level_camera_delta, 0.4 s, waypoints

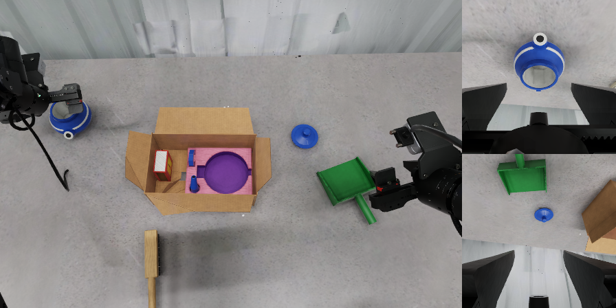R 268 490 177, -17 82 55, -96 -1 -28, 61. L -385 631 373, -7 92 38, -98 0 -19, 88. Camera 740, 1 92 39, 100 -1 0

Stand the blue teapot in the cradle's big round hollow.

R500500500500500500501 L499509507502502500501
